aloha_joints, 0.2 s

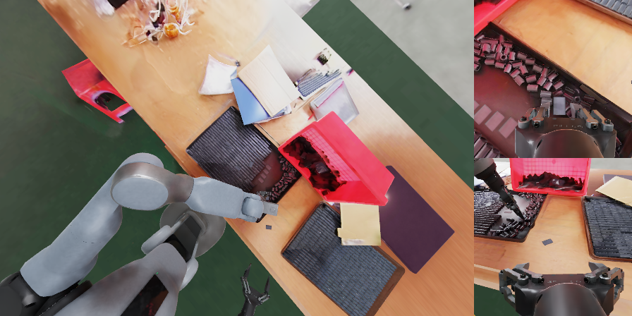R joints -117 70 69 135 26 -29 -29, 299 -329 105, 78 22 -59, 26 -96 -1, 103. L joints 142 84 -82 -78 -123 30 -14, 551 -120 32, 26 -31 -91, -77 -64 0, 37. Camera 516 109 829, 7 6 -100, 76 -65 1
[2.470, 1.474, -1.428, -1.357, -2.145, 0.529, -0.243, 0.36, -2.050, 1.227, 1.199, 2.357, 0.452, -0.514, -0.514, 1.00]

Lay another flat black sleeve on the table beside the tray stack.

[2.481, 1.477, -1.425, -1.347, -2.139, 0.522, -0.240, 0.37, -2.050, 1.227, 1.199, 2.357, 0.452, -0.514, -0.514, 1.00]
